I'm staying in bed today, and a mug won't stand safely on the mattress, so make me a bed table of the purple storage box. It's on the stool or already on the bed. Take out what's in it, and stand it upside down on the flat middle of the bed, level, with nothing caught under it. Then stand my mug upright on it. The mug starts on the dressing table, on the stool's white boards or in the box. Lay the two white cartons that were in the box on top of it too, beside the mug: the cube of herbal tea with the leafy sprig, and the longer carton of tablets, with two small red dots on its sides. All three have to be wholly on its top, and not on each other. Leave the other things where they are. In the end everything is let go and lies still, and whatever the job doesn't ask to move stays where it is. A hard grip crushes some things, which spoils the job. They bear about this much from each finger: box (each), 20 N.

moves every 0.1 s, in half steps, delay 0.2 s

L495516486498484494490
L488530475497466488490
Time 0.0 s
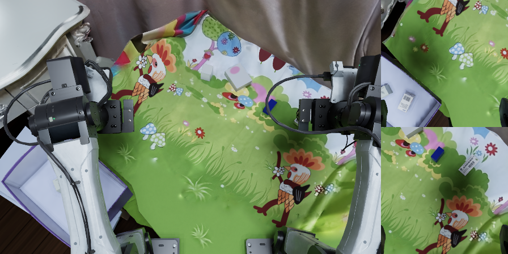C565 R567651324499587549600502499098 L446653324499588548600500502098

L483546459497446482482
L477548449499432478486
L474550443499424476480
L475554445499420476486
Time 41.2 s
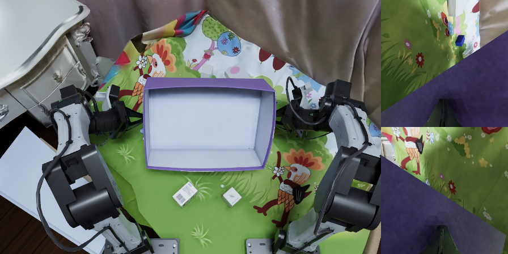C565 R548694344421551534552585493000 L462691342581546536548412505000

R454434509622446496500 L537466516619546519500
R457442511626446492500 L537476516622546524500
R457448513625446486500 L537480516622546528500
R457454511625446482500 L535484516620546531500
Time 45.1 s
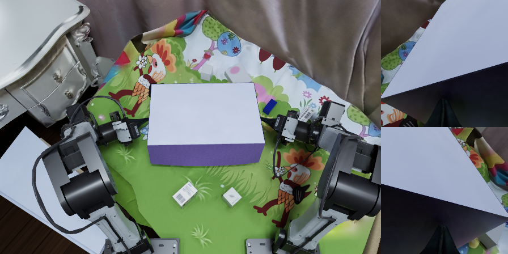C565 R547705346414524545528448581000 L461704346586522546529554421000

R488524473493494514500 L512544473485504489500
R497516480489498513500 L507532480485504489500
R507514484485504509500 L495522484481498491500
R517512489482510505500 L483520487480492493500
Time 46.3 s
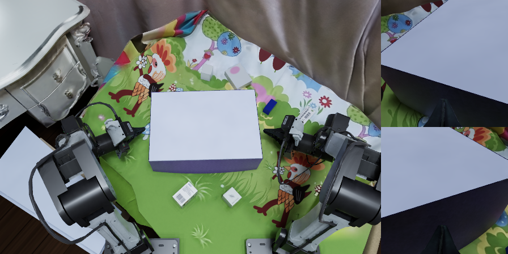C565 R550707338416529546544489589000 L458706340582528549547514413000

R547502521499514488500 L456520509491488513500
R545502519499514488500 L458518509493490514500
R537500518501510490500 L466516508497492512500
R521500511502506494500 L478514505497496510500
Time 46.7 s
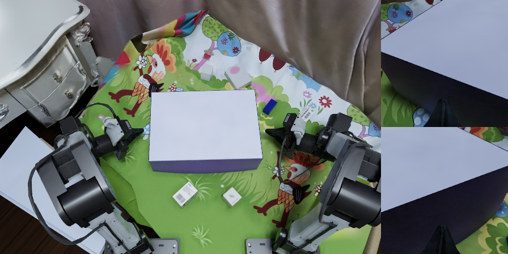C565 R552708339418533547548494588000 L456707339581531550551508414000

R510500505 L488512501496498506500
R504500502 L494506502
L498504500
hold
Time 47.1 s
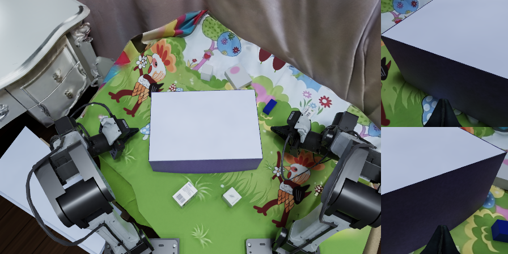C565 R555708340421535550551492586000 L453708340578536552552510415000

hold
hold
R494476474489506491514 L466488498502488496514
R491456446479512481510 L430474498504476494510
R481446413468520470519 L395458494505466492519
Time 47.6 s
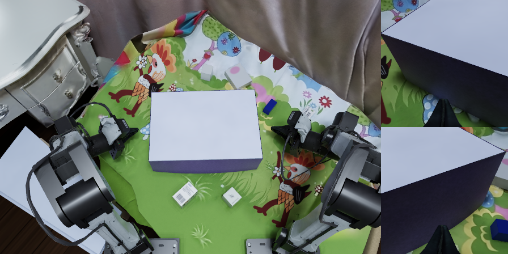C565 R556708340421536550551492586002 L452708340577537552553510416002

R475460393460526464511 L383444493507462492511
R465488382452530463520 L379438493509462491519
R454508381449530461515 L379434493509462491513
R448534381447532461521 L379432493509464489519
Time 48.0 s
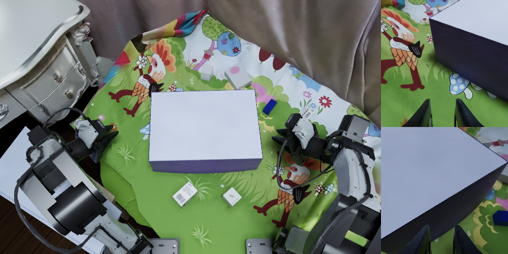C565 R552694328433553553558491581026 L433704339566535567569509428025

R449550383445534461515 L379432491507466488513
R453568387444536463519 L379436491507466488518
R459576390444538463512 L379444491507468486513
R465582396448540463506 L381448487505468482519
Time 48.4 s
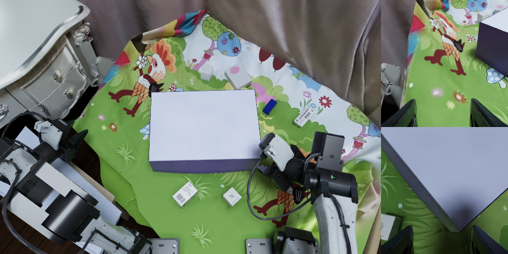C565 R539693308450574545561493579053 L411694337549531581583511445050

R472586404452542463500 L379448488505470482513
R486594443466542468500 L379446486505472482518
R499600478478542473500 L379446486505472482513
R512578499487534481500 L377448486505472484518
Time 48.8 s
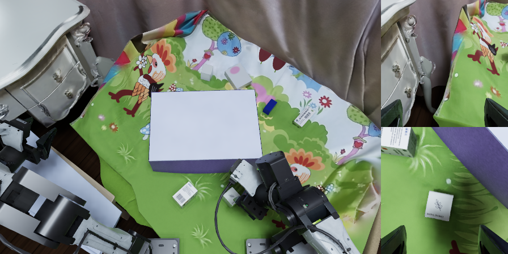C565 R527702290463589527563502578062 L389686335534527590592509463075

R520550497491522485500 L379448486505474482512
R518526497495512490500 L377452492503476480508
R514520495497506490500 L375454496503476480500
R512520495497502490500 L376456504503476480500
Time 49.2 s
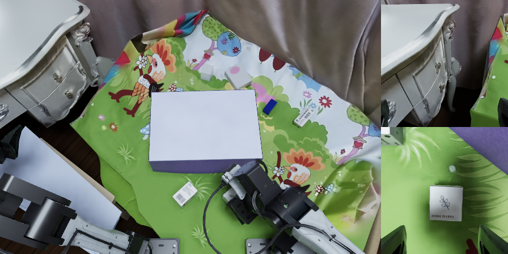C565 R526711289472593526574503567062 L367677332519523595597508478096

R512520493497500490500 L374460508503474480500
R510516495498500492500 L380466511503474480500
R506510498 L389474513503474478500
R502506498 L428490508501482478500
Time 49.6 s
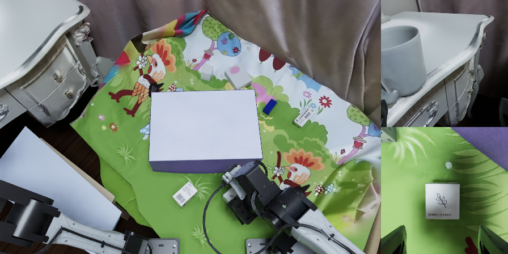C565 R527712289475593525575502566062 L345668332507519598599508491098

L464502504499488480500
L486506503497494488500
L492504502498496494500
L494506502
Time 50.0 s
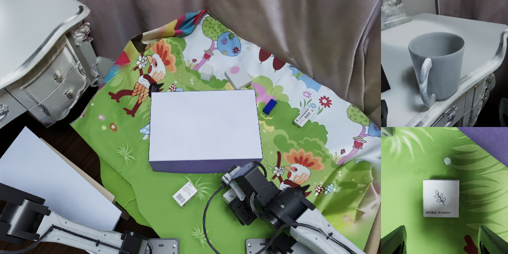C565 R527713288477594525575501566062 L334665333501517598600501499098

L494510502
L496510502
L496508502
L498504502
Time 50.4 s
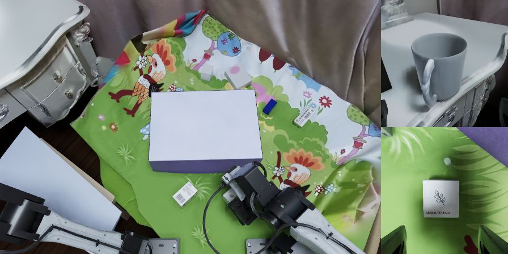C565 R527713288477594525575501566062 L334665333500518598600499500098

hold
hold
L502496502
L502496502
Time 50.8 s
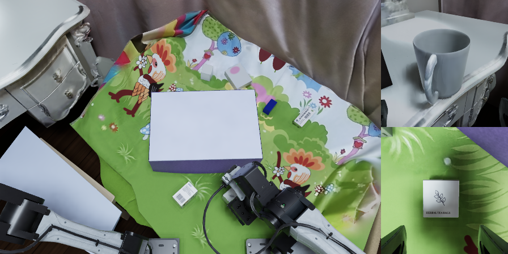C565 R527713288477594525575501566062 L333666333499518598600498501098

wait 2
R494522504500502500500 L503500514500498500500
R487546511500504500500 L504502528
R489560511 L504508536500494498500
R493562510496504496500 L511516547500494494500
R493552512498504496495 L515520551497494488500
R495544510498502496495 L515512549497494490500
